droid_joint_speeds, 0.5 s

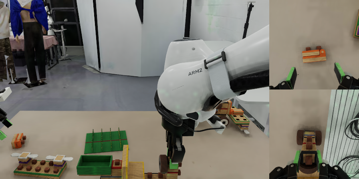R joints 23 -17 13 -142 7 126 124, 347 -137 118, 1 0 -100, -100 -1 -1, 31. L joints 12 12 5 -118 -38 124 116, 583 478 62, 14 -48 -86, -96 -26 -1, 81. Camera -138 -20 528, 93 -1 -36, -1 -100 0

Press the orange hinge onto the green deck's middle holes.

[0.02, -0.03, -0.02, 0.12, 0.01, -0.15, -0.11, 0.43, 0.00, 0.00, 0.00, 0.00, 0.00, 0.00, 0.00, 0.00]
